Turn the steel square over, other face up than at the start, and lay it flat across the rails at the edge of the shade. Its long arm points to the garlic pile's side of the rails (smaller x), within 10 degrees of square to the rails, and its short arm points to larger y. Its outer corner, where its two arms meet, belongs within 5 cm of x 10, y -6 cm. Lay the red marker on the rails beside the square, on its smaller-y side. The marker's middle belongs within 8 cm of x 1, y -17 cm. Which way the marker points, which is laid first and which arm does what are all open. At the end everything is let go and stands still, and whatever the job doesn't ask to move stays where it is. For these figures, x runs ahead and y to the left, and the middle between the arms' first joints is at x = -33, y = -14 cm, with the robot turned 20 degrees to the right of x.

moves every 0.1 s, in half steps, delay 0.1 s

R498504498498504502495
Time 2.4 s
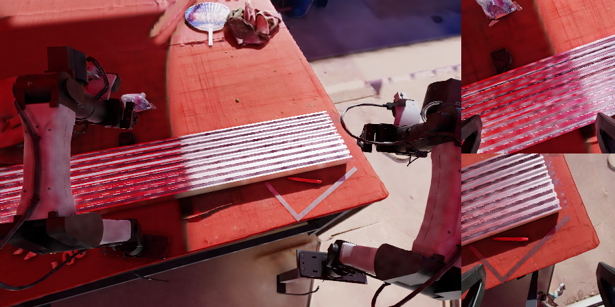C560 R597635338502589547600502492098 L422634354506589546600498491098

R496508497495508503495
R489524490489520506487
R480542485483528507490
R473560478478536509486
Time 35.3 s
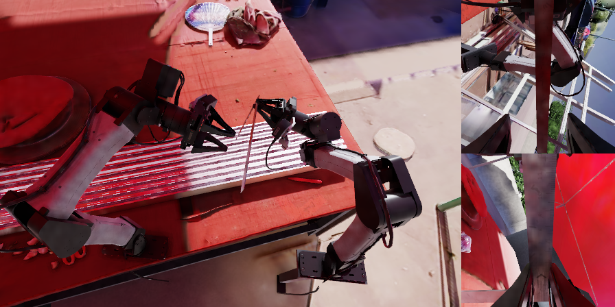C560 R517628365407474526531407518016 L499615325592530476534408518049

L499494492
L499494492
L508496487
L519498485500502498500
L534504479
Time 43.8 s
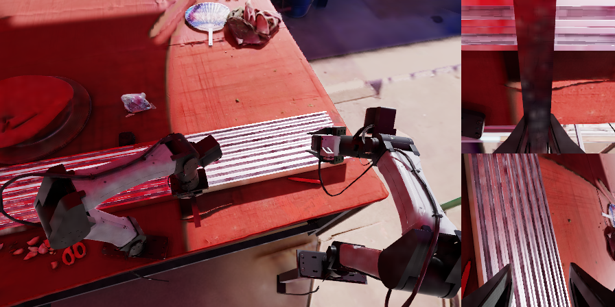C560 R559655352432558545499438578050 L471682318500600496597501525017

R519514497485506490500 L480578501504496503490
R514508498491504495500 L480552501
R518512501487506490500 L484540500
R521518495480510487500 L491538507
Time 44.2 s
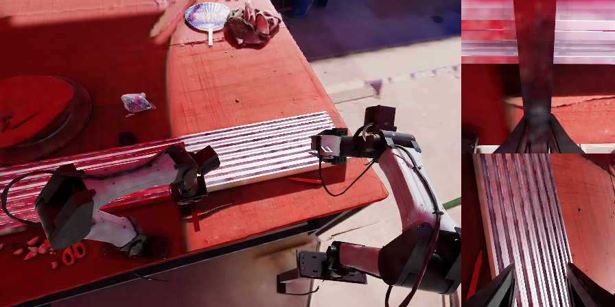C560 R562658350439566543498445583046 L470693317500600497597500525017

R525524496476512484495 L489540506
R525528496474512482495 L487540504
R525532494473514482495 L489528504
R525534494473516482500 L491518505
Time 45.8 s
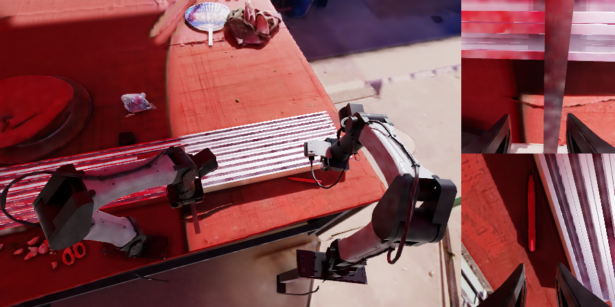C560 R579683345486599504510497599029 L466692315497600495597504526048

R492544487491504503500 L497440508507498495500
R490540488493502505500 L497444508507498493500
R488536486491502505500 L501450508509498493500
R488532488491502505500 L500456510507500493500
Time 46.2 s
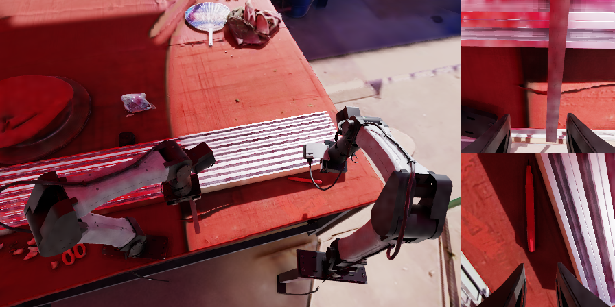C560 R580687345489599503511498599029 L465685314497600496597504526048

R488528488493502505500 L502462510507500493500
R488526488493502507500 L500468510507500493500
R488526488493502507500 L501468508507500493500
R488526488493502507500 L499468508507498495500
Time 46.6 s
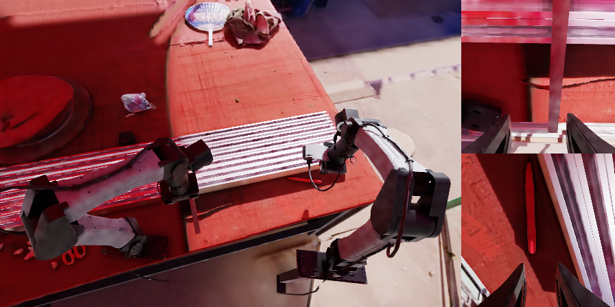C560 R581689345489599503511498599029 L464681314497600496597503526048

R488528486493502507500 L499468508507498495500
R488526486493502507500 L499470508507498495500
R488524488493502507500 L502474510507500493500
R488520488493502507500 L504478513507500493500
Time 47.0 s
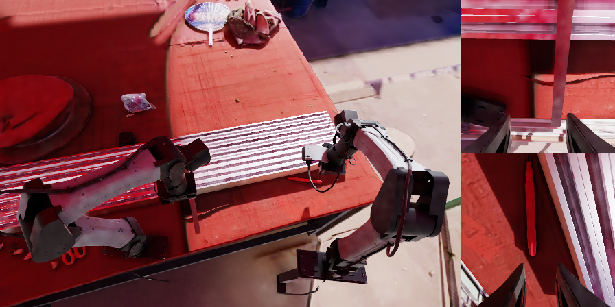C560 R581691345489599503511498599029 L463679313497600496597504526048

R488518488493502507500 L504482513507498495500
R488518488495502507500 L504482511507498495500
R488518488493502507500 L504482511507498495500
R488516488493502507500 L504482511507500495500
R488516488493502507500 L504482511507500495500
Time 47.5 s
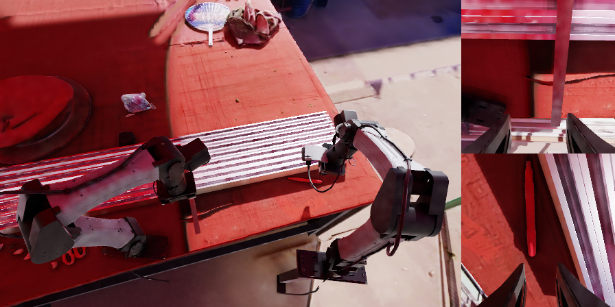C560 R581691345489599503511498599029 L463678313498600496597503526048

R488516488495502507500 L504482511507500495500
R488516488495502507500 L506482511507498495500
R488516488493502507500 L504482511507498495500
R488514488493502507500 L504486511505498497500
R488514488495502507500 L503490509
R488514488495502507500 L503490509
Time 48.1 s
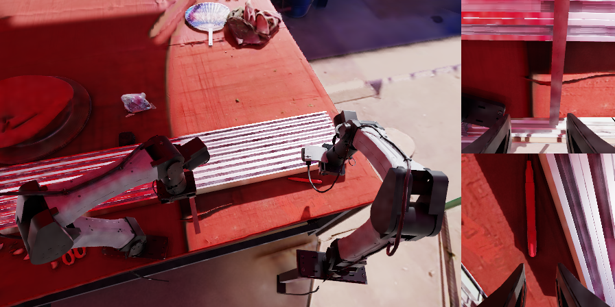C560 R581692345489599503511499599029 L463677313499600498597502526048

R488514488495502507500 L501492508
R488514488495502507500 L503492509
R488514488495502507500 L501492506
R487510492495502505500 L503492509
R488506496497500506500 L503492509
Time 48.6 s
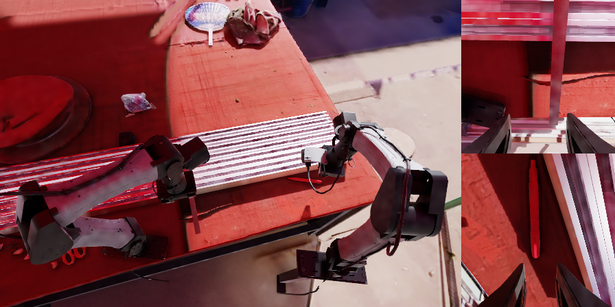C560 R580693344489599501512500599029 L463677313499600498597502526048

R490504498 L501492508
R490504498 L503492509
R490504498 L503492507
R492504499 L503492507
R492504499 L503492507
R492504499 L503492509
R492504499 L503492509
R492504499 L501494506
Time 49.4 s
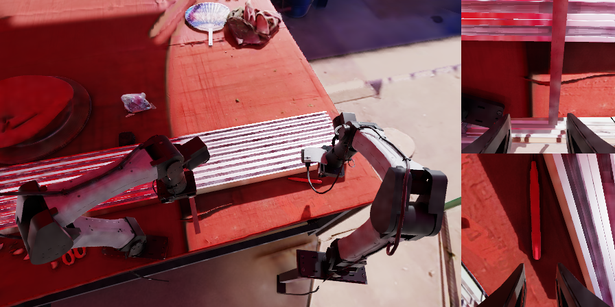C560 R580693344488599501512501599028 L463677313499600498597501526048

R492502499 L499494506
R494502499 L499494506
R496500499 L501494506
L501496506
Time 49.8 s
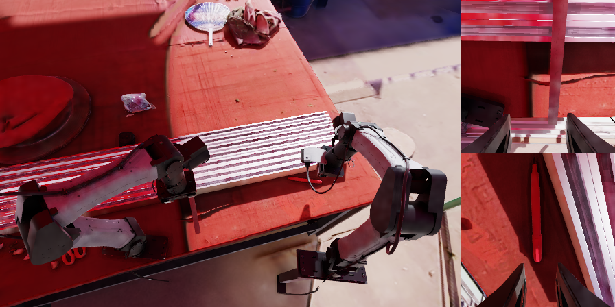C560 R580693344487599500512501599028 L463677314499600498597501526048

L501496506
R498506498500500500506 L501496504
R498512498500500500506 L501496504
R498514498 L501496504
R500516498 L501496506
